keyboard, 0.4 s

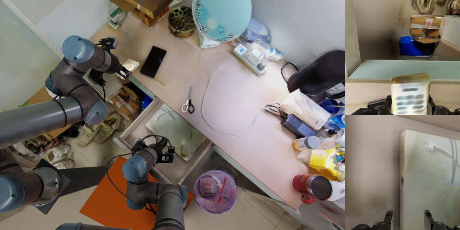R -42 944 75, 29 89 34, 58 -45 68, 46. L -211 784 389, 22 94 26, -76 0 65, 48. Camera 874, 0 97 23, 100 0 0

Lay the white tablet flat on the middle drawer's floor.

R> r12 w6 k1 q3 l1 x1 L> x40
